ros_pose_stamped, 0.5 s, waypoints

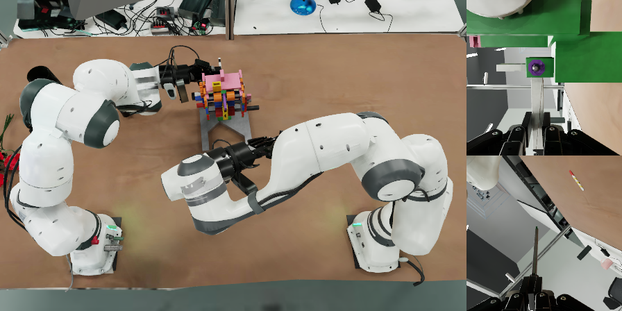R 195 -137 415, 43 -89 -13, 58 39 -72, 11. L 579 57 239, 11 -99 -2, -1 2 -100, 14. Camera -177 3 1172, 39 0 -92, -1 -100 0
right_pose: {position: {x: 0.1947, y: -0.1375, z: 0.4149}, orientation: {x: 0.115, y: 0.744, z: -0.542, w: 0.374}}
right_gripper: {position: 0.0110}
left_pose: {position: {x: 0.5786, y: 0.0571, z: 0.2391}, orientation: {x: -0.043, y: 0.713, z: -0.699, w: 0.036}}
left_gripper: {position: 0.0136}

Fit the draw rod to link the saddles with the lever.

right_pose: {position: {x: 0.1362, y: -0.0500, z: 0.3519}, orientation: {x: 0.044, y: 0.661, z: -0.307, w: 0.683}}
right_gripper: {position: 0.0002}
left_pose: {position: {x: 0.5785, y: 0.0572, z: 0.2393}, orientation: {x: -0.042, y: 0.713, z: -0.699, w: 0.035}}
left_gripper: {position: 0.0002}
